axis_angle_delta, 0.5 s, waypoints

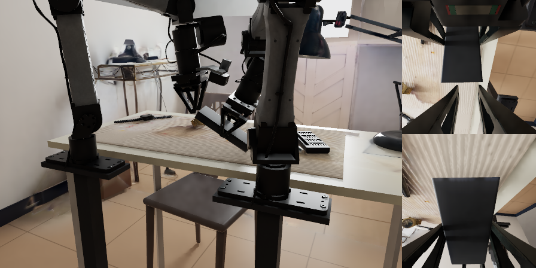R 200 -72 72, 0 46 -89, -99 -10 -6, 71. L 178 12 127, 6 -13 -99, -99 -10 -4, 36. Camera -556 -332 279, 88 39 -27, 41 -91 0

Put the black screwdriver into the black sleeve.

right rotation: 0.89 0.43 0.18 0.7; gripper: 3.0
left position: 2.0 0.4 2.5; rotation: -0.68 0.07 -0.73 7.0; gripper: 3.5
